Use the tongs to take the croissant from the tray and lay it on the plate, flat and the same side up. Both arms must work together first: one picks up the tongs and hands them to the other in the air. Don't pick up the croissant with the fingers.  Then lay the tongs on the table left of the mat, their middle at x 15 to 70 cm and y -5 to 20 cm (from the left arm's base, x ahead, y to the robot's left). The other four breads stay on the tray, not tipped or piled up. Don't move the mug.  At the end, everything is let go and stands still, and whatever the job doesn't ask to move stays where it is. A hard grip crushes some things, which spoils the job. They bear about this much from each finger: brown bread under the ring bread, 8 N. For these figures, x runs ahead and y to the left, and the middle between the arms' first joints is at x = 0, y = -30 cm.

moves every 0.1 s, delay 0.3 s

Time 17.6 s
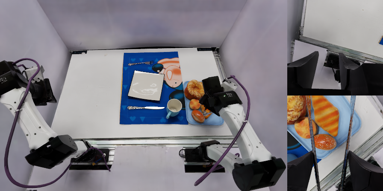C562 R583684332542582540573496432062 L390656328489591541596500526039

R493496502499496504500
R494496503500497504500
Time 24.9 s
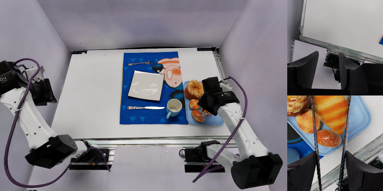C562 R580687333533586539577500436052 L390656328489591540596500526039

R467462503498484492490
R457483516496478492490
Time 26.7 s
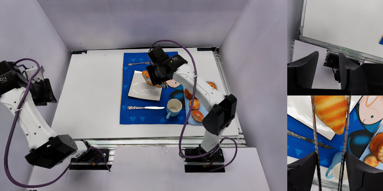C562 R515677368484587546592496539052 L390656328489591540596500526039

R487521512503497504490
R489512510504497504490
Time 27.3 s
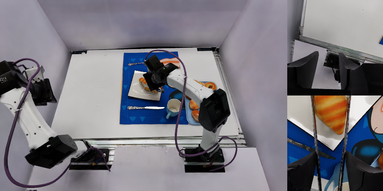C562 R512693370482589543589496545052 L390656328489591540596500526039

R493503503502498503490
R493502503502498503490
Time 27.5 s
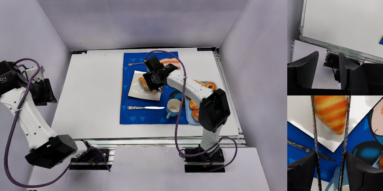C562 R511694370482588544589496545052 L390656328489591540596500526039

R493501503502499502490
R494500503502499502490
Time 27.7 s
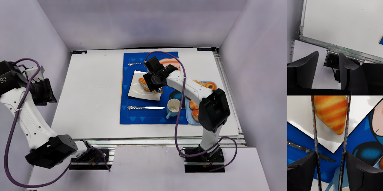C562 R511695370482588544589496545052 L390656328489591540596500526039

R495500503
R496500503
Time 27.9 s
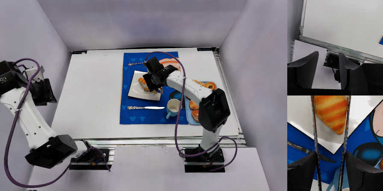C562 R511696370481588544589497545052 L390656328489591540596500526039

R495500502
R495500502
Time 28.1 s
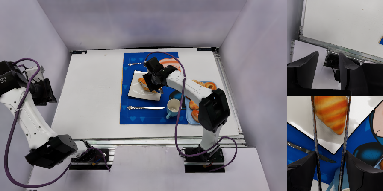C562 R511696371481588544589497545052 L390656328489591540596500526039

R495500502
R496500503
R496500502
R496500502
R497500501
R497500501
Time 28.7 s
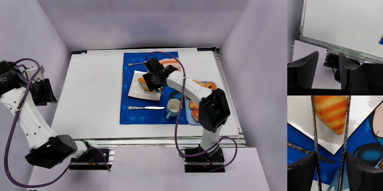C562 R511696371481588544589497545052 L390656328489591540596500526039

R497500501
R497500501
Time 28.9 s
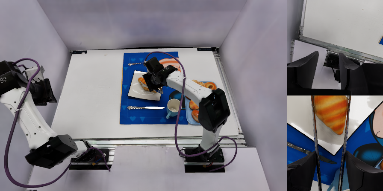C562 R511696371481587545589497545052 L390656328489591540596500526039

R497500501
R497500501
R497499501
R497499501
R498499500
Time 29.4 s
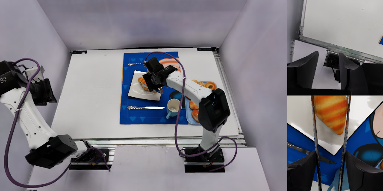C562 R511696371480587545589497545052 L390656328489591540596500526039

R498499500
hold
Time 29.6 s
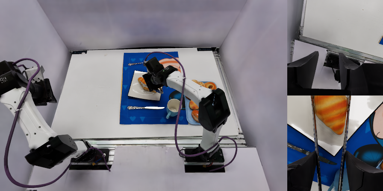C562 R511696371480587545589497545052 L390656328489591540596500526039

hold
hold
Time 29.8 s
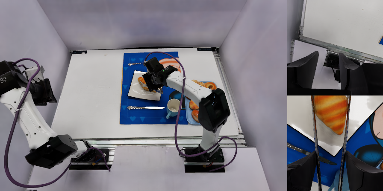C562 R510696371480587545589497545052 L390656328489591540596500526039

hold
hold
R499499500500499500514
R499499500500499500507
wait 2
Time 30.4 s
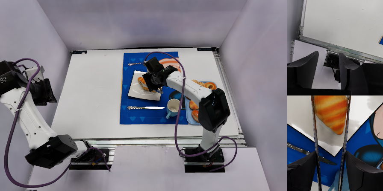C562 R510696371480587545589497545052 L390656328489591540596500526039

hold
hold
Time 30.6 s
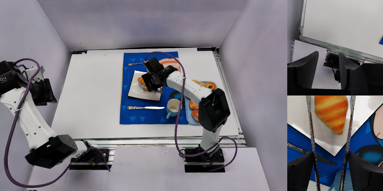C562 R510696371480587545589497546061 L390656328489591540596500526039

hold
R500488499501500501500
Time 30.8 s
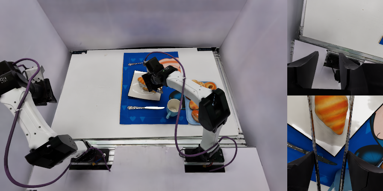C562 R510696371479587545589497546059 L390656328489591540596500526039

R501477497
R502465494505500503500
R504454490508500504500
R504446481513499507500
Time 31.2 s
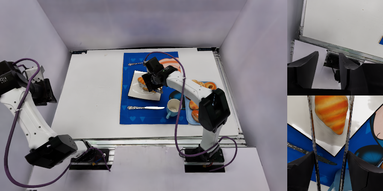C562 R510696371479587545589497546059 L390656328489591540596500526039

R503441475518498509500
R478461475518496510490
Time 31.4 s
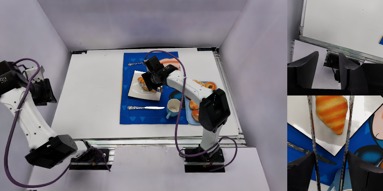C562 R510693372478586546589498546059 L390656328489591540596500526039

R450481482517493510490
R425502490515492510492
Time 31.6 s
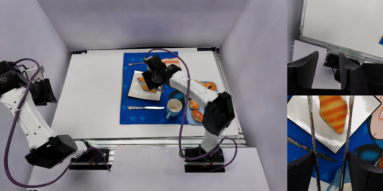C562 R510686369475583550588499547059 L390656328489591540596500526039

R416517492512492509500
R415522496511493509500
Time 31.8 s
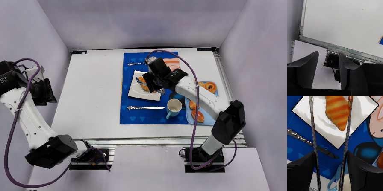C562 R507679363468577555586498551054 L390656328489591540596500526039

R415519498511494510500
R413511500512494512500
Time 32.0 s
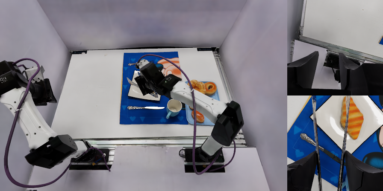C562 R494680360460572557581498558050 L390656328489591540596500526039

R409501501513493515500
R406495501514493517500
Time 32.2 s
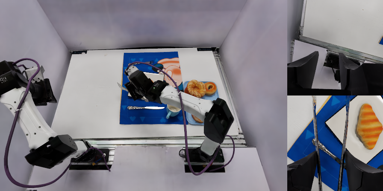C562 R481687356456571555577498564050 L390656328489591540596500526039

R406495500514493517500
R407498499514492515500
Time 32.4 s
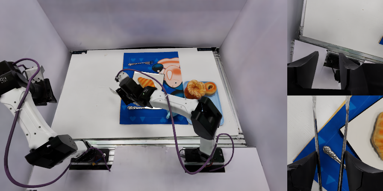C562 R469693354451568554573497569050 L390656328489591540596500526039

R408500497513491514500
R415505498513492514500
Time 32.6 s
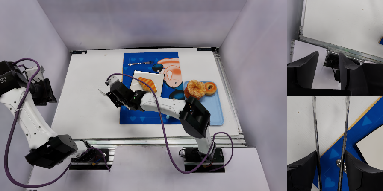C562 R454695353444563554569499573050 L390656328489591540596500526039

R422508498512492514500
R444520503512495513500
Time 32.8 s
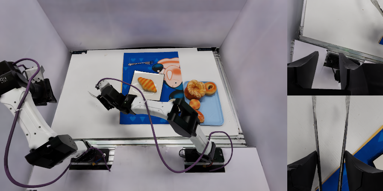C562 R440699351437557553564499577050 L390656328489591540596500526039

R462528507511498513500
R479527509509500512500
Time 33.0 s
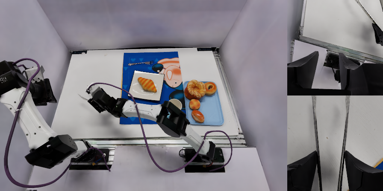C562 R426703349432552552560498580050 L390656328489591540596500526039

R486521510508501512500
R491514508506502510500
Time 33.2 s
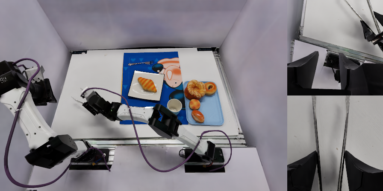C562 R418709348428547551556497583050 L390656328489591540596500526039

R493510507505502509500
R496503506504502507500
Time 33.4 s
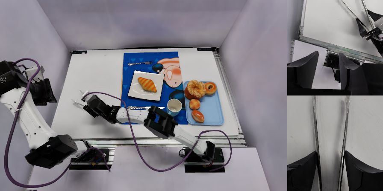C562 R415717349426544551555496583050 L390656328489591540596500526039

R498500505503502505500
R500498505502502503535
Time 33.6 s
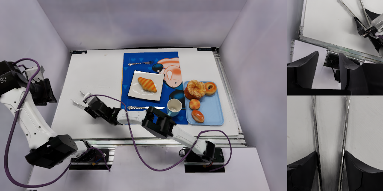C562 R414720349424540552555497583050 L390656328489591540596500526039

R500497505502502503535
R500497504502502503525
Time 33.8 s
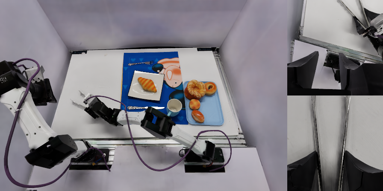C562 R414721350423538552555497583050 L390656328489591540596500526039

R501499504501502502500
R503502504
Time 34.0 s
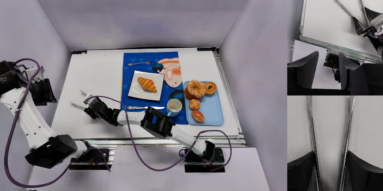C562 R413721350423537552555497583071 L390656328489591540596500526039

R503503504
R503503503
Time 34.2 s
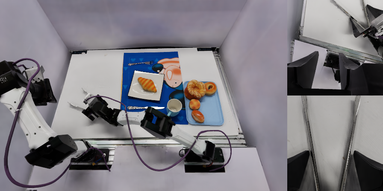C562 R413720350423535553555497583084 L390656328489591540596500526039

R506491501
R509479500
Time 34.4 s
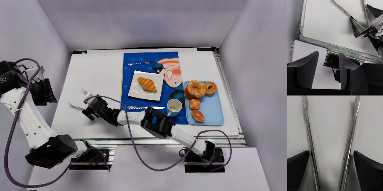C562 R413720350422535553555498583084 L390656328489591540596500526039

R515464496499502498500
R518444492498502498500
R524430487494502495500
R529423482491501493500
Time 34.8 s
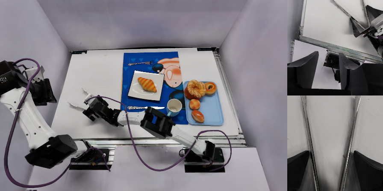C562 R414721350423537552555497583084 L390656328489591540596500526039

R530436480490501492500
R530456479489501490500
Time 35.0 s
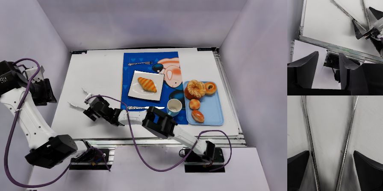C562 R417717349424539552555497583084 L390656328489591540596500526039

R523483483490500491500
R517501487492500492500
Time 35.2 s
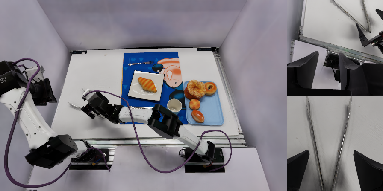C562 R419704347425541552556497583084 L390656328489591540596500526039

R510502490494500495500
R506495493496501498500
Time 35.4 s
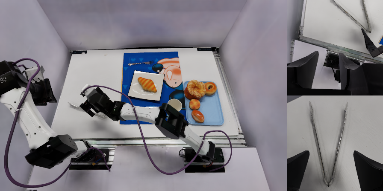C562 R423696345426544551556499583084 L390656328489591540596500526039

R504492495
R503489496
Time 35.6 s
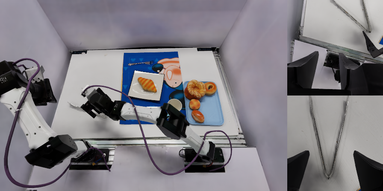C562 R425698344428550549556498583084 L390656328489591540596500526039

R502488496
R501487496
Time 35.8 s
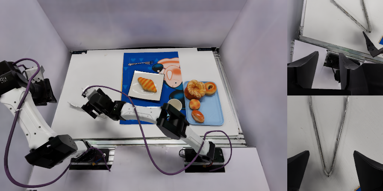C562 R425699344429552548556498583084 L390656328489591540596500526039

R501487496
R501487496
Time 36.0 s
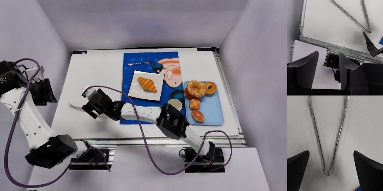C562 R426699344430552548556498583084 L390656328489591540596500526039

R501487496
R501487497
R501487496
R501487496
R501487497
R501487497
R501487496
R501487496
R501487496
R501487496
R501487496
R501487497
R500486498
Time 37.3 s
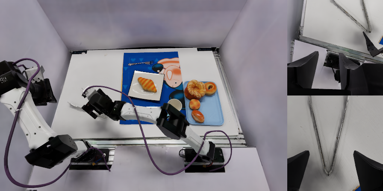C562 R426699343430552548556499583084 L390656328489591540596500526039

R500486500
R499488500
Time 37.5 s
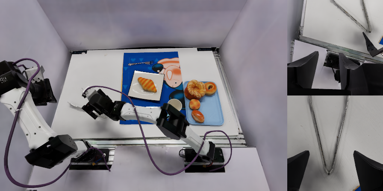C562 R426700343430553548556499583084 L390656328489591540596500526039

R499492501
R499494501
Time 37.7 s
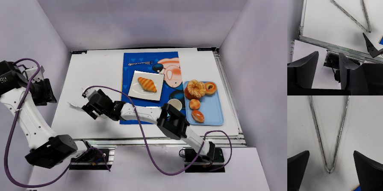C562 R426699342430553548556500583084 L390656328489591540596500526039

R499494501
R499494501
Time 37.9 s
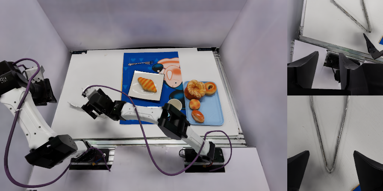C562 R426698342430553548556500583084 L390656328489591540596500526039

R499494501
R499494501
R499494501
R499494501
R499494501
R499494501
R499494501
R499495501
R499497501
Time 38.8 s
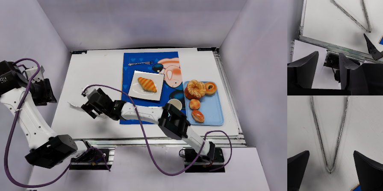C562 R426696342429552548556501583084 L390656328489591540596500526039

done
